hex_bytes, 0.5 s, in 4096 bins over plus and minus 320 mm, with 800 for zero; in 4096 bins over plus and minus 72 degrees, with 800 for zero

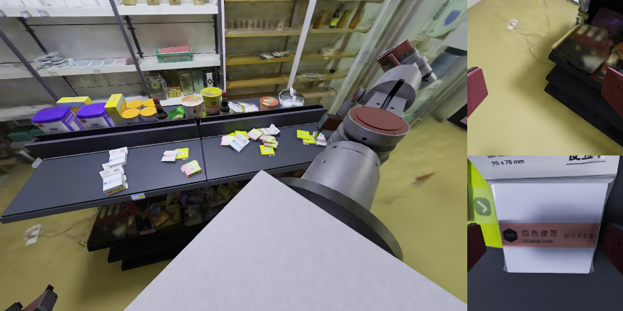R 575 663 758, -16 99 1, 99 16 -3, 84. L -707 793 -7, -58 66 48, 64 1 77, 84. Base. Head -49 49. Camera 700, 1 74 67, 100 -2 0

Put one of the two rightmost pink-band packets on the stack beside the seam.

80380082480080080001F800800800800800800000800800800800800
